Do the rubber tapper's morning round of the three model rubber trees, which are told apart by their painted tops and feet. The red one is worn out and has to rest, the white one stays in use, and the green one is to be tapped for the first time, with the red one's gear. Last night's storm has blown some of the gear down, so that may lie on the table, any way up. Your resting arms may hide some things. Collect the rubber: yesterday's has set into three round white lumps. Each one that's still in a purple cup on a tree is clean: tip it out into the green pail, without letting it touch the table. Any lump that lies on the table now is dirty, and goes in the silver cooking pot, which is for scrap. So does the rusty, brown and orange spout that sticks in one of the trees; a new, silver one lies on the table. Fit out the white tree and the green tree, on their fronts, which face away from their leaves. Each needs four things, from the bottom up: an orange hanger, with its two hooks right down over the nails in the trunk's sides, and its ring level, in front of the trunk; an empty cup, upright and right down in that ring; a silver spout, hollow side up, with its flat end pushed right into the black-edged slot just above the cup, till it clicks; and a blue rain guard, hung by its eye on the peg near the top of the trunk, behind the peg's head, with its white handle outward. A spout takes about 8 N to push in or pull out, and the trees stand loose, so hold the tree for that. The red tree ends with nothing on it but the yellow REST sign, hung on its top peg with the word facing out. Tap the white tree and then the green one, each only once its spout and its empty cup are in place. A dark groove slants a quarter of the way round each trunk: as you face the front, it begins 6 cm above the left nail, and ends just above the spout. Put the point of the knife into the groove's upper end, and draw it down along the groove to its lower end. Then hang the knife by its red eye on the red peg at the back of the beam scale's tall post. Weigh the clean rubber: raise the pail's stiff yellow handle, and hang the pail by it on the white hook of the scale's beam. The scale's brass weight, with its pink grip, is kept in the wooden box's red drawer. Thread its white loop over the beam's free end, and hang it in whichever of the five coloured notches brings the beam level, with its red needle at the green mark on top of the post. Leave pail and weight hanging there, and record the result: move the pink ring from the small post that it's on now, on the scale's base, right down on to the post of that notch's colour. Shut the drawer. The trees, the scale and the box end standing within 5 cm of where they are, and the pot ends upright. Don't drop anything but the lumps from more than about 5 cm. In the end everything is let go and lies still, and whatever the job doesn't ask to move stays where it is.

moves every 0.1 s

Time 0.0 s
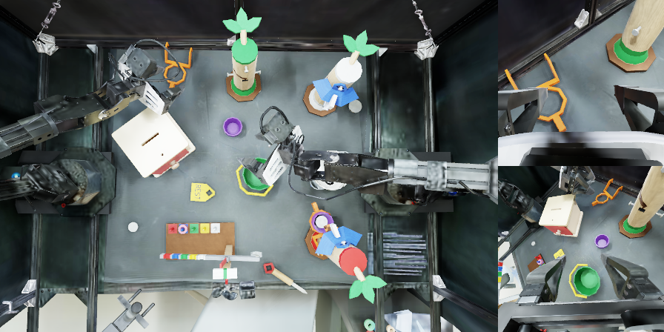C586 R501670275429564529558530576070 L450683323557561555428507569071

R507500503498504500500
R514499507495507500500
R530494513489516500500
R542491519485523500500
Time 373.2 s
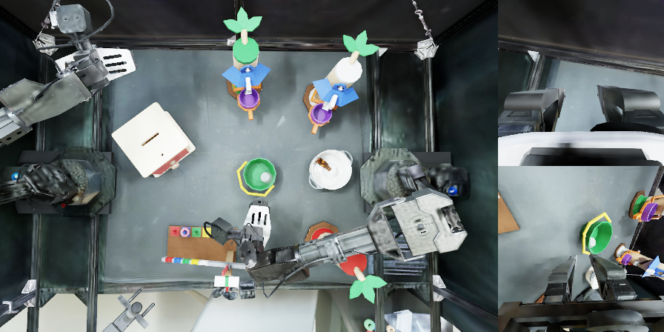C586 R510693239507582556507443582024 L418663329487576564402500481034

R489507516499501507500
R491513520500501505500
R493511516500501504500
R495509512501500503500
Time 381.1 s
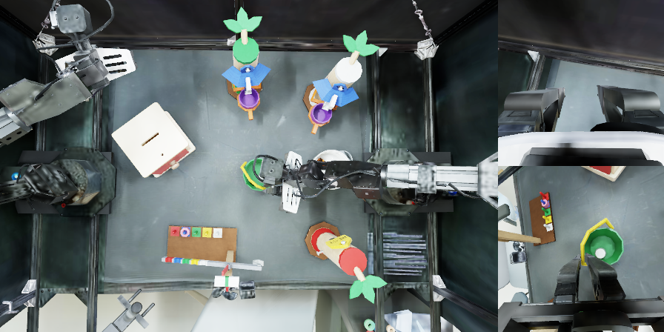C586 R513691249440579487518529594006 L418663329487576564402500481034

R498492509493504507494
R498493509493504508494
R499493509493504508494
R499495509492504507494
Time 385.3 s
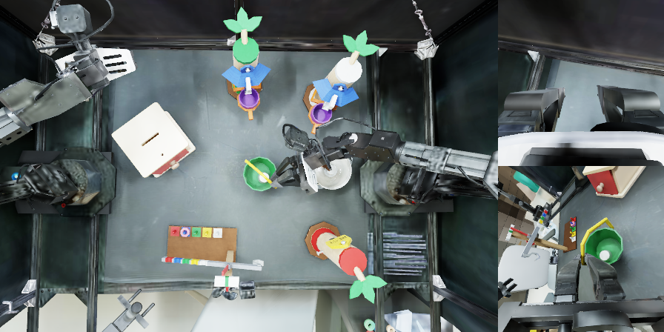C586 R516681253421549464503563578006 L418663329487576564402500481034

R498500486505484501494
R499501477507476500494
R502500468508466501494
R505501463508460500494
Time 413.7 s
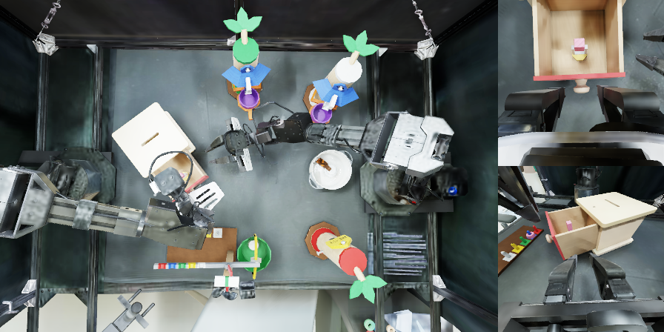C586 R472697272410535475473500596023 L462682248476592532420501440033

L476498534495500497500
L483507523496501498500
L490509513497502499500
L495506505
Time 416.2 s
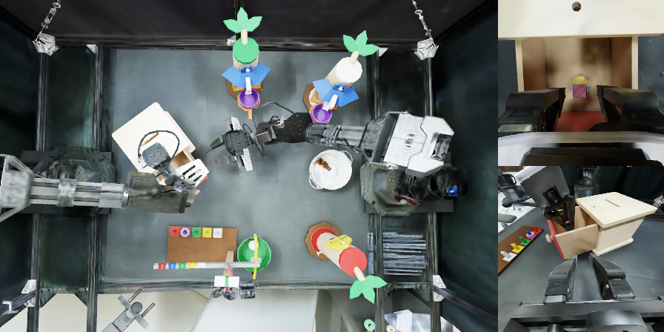C586 R472697272410535475473500596023 L455693258480594527420500440033

L499503501
L499503501
L499503501
L499504501
L499504501
L499503501
L499504501
L499503501
L499503501
L499503501
L499503501
L499503501
L499503501
L499503501
L499504501
L499503501
L499502501
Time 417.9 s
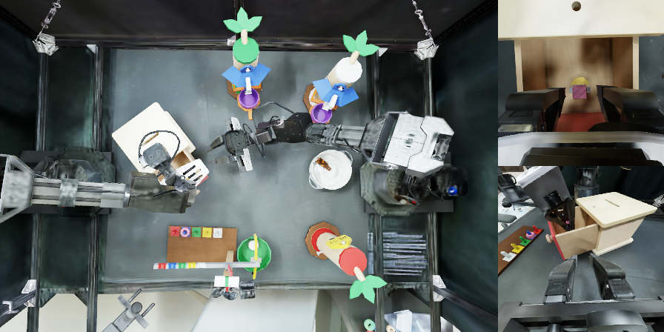C586 R472697272410535475473500596023 L454694258479594528420500439033

hold
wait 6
R501501499 L501500499500500500468
R503503500 L501500500500500500468
R502503499 L501500499500500500482
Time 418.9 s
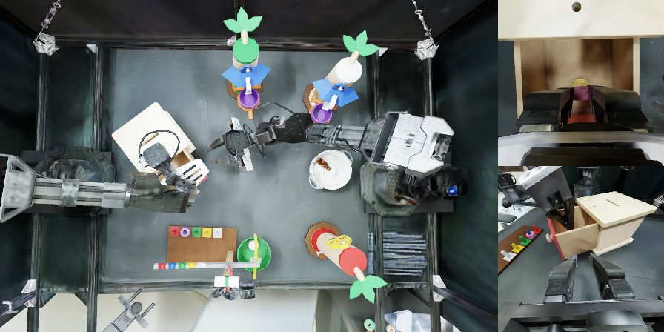C586 R472698272410535475473500596023 L454694258478594528421500439013

L501500499500500500487
L502497499500500499487
L505494499500501498487
R505495494498498500500 L505483499
R509489490498496501500 L504473498
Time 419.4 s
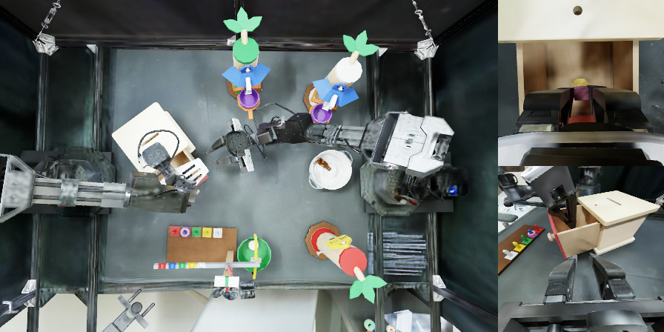C586 R473698271410535474472500596023 L454693259477593529421500439013

R511471477497492506500 L505460497499501497490
R512458466496489509500 L505454496499501497490
R501446447494486513500 L505453496499502497490
R490443432494483515500 L504453496499502497490
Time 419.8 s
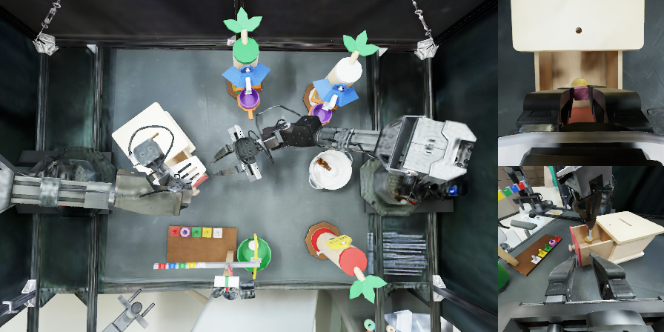C586 R476685259411524461460502592023 L454679259478593528421500439013

R483452421493481514500 L503463494498507498490
R479460422492482512500 L501471491497512498490
R480467437493486510500 L496476482496524499490
R481472448494488509500 L493476473494533499490
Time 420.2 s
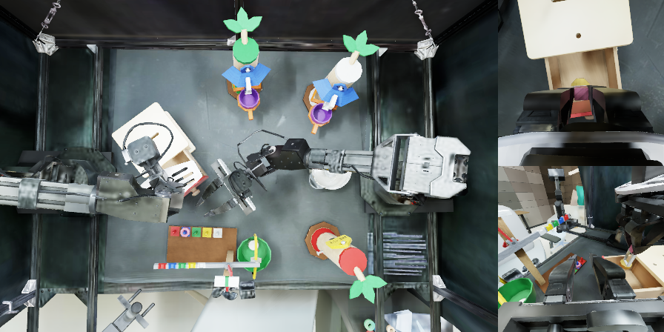C586 R470672233419508442442501581023 L453671256483594529411498455013

R484479466496492507500 L490477464494541499490
R488485478497495505500 L489479460494545499490
R492491490498498502500 L489481457494546499490
R495495494 L490483455494546498490
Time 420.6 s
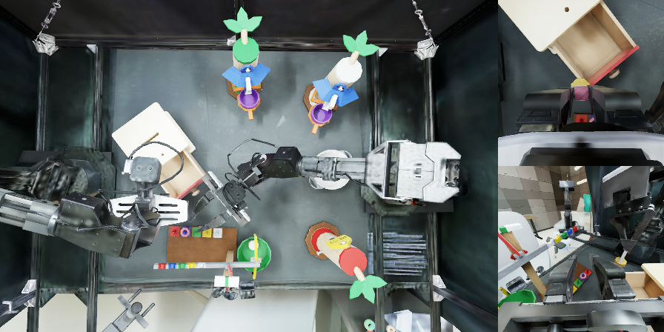C586 R467667227422502438438500578023 L449664242498596527400495508013

R496497496 L490484455495546498490
R497498496 L489484455496547497490
R497496497 L488483455496547496490
R497494499499500501500 L488484455497547496490
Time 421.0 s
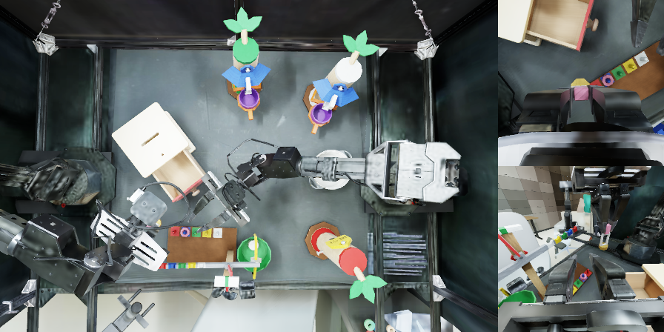C586 R467667227422502437437501578023 L444659228514597520421499561013

R498494498 L488482455498547495490
R497494499 L490481455498547493490
R498494498 L491481457499544492490
R498495498 L493482460500541492490
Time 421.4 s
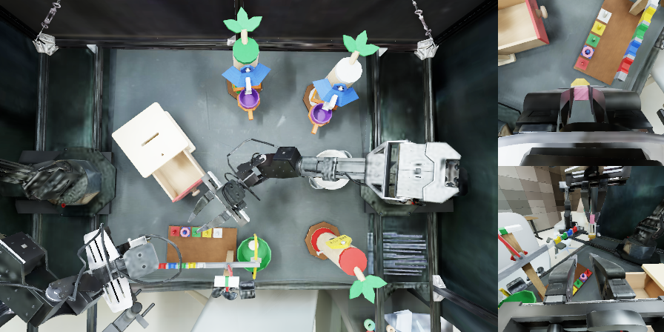C586 R467667227422502438438501578023 L440655214526596508466501594013

R498494498 L497484467500535492490
R498494498 L501485473500529492490
R498494498 L502489483500520494490
R497494498 L502492489500513496490
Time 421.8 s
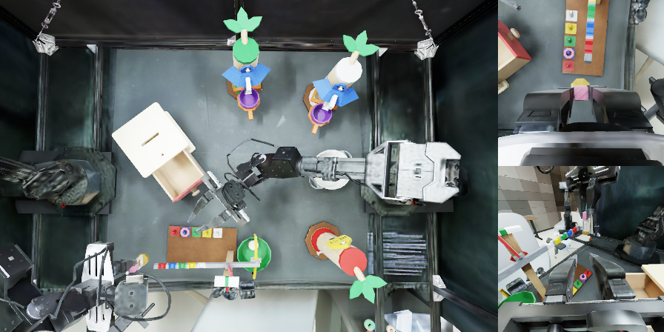C586 R467666227422502438438501578023 L439653207533595502497499600013

R498495498 L502493492499508497490
R499498498 L502494494499504497490
R500498498 L502493495498503497490
R500498499 L501494495498502498490
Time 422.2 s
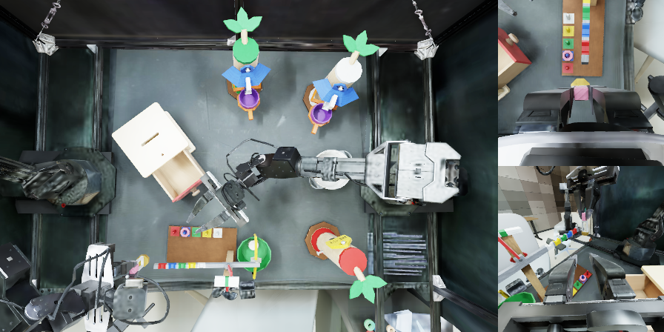C586 R466666227422501438438500578023 L439653207534594501500499600013

R500499498 L502494495498502498490
R499498499 L501494495498502498490
R500498497 L501495495499502498490
R499498499 L501494495499502498490
R500498499 L501494495498502498490
R500498499 L501494495498502498490
L501495495
R500498499 L500495495
R500498498 L501496496
R500499497 L501496495
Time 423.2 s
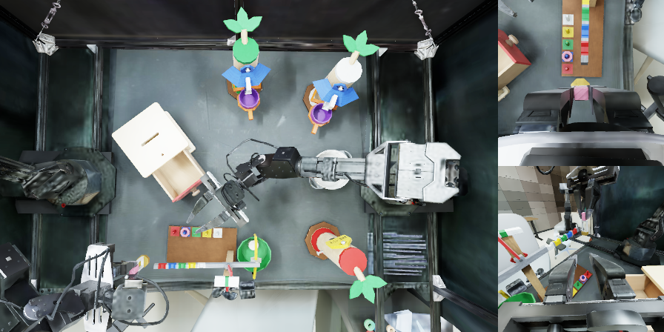C586 R466666227422501437437500578023 L439653207534594501500499600013

R500498499 L501496495
L501495496
R499498500 L501496496
L501496495
L501496496
L501496495
L501496495
L501495496
L501496496
L501496495
L500496495
L505498497498502499490
L510501497497503498490
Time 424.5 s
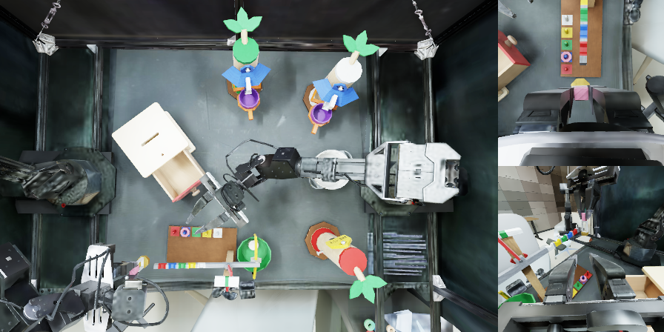C586 R466666226422501437437500578023 L440653206535594499502500600013

L514500497495504497490
L515500496495504497490
L510498496496503497490
L505498496498502498490
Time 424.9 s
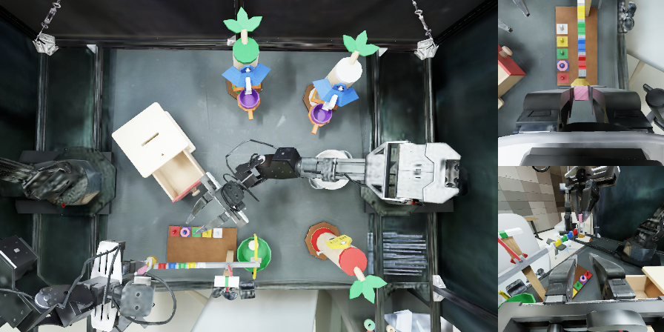C586 R466666226422501437437500578023 L444653206537593495504504600014

L502498496
L501497497
L501497497
L501497497
L501497496
L501497496
L501498497
L502498497
L501497497
L501497497
L501498498
L501498497
L501498497
L501498497
L501498498
L501497497
L501497497
L501498497
L501498498
L501497497
L501497497
L501498497
L501498497
L503494496499502498490
L503492493498503498490
L503492494498503498490
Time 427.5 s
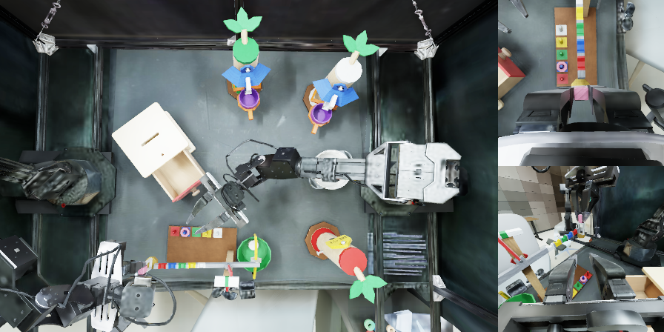C586 R466665226422501437437500578023 L444653206537593494505504600014

L503493494498502498490
L503493494498502498490
L503493495
L503493495
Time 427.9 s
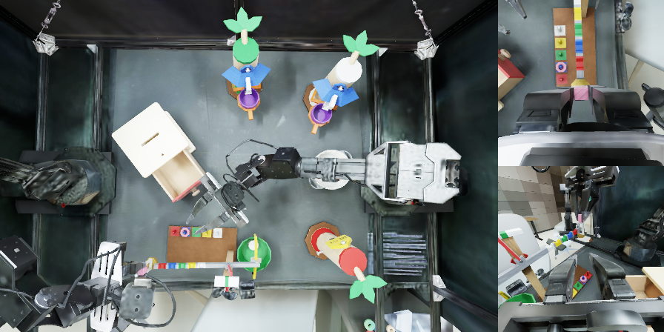C586 R466665226422501437437500578023 L444653206537593494506504600014

L503493495
L503493495
L503493496
L503494496
L503493496
L503493496
L503493496
L503493496
L503493496
L503493495
L503493496
L503493496
L503493496
L503494496
L503493496
L503493496
L503493496
L503493496
L503493496
L502495497
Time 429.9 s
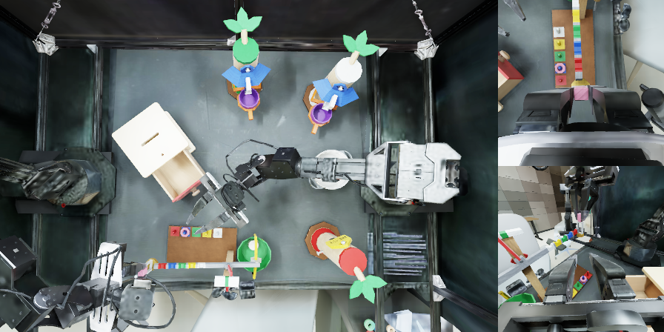C586 R466665226422501437437500578023 L444652206537592493507505600014

L502495497
L502496497
L505498497500500500490
L507502498501499502490
